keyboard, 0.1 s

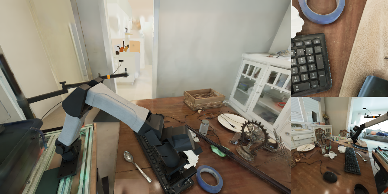R 90 485 251, 44 89 -6, 25 -19 -95, 74. Camera 609, -1 45 89, 100 1 0

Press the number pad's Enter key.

> f1 x1
